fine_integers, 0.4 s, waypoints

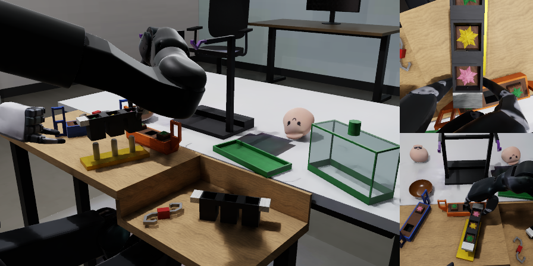R 424 -13 115, -16 4 -99, 27 96 -1, 35, tips -3 92 169, -5 145 185, -15 93 120, -33 96 122, -55 97 119. L 249 46 89, 90 -25 -35, -27 -96 0, 50, tips -1 103 160, -1 176 166, 8 104 106, 27 105 107, 46 109 110. Camera -155 -801 418, 67 66 -34, 70 -72 -1
42449,-1312,11538,-4106,-29494,-234,3458,-350,9196,16917,-451,14469,18544,-1546,9283,11966,-3330,9556,12206,-5471,9654,11943,24890,4604,8883,24368,-3284,16944,5018,-123,10311,16028,-120,17565,16631,836,10377,10618,2710,10489,10687,4571,10938,10960

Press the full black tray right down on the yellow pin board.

42184,-606,10643,-3973,-29452,-322,0,-346,9194,16918,-449,14447,18541,-1546,9283,11966,-3330,9556,12206,-5471,9654,11943,24890,4603,8881,24378,-3292,16932,5445,-123,10310,16028,-119,17555,16633,836,10377,10618,2710,10489,10687,4571,10938,10960
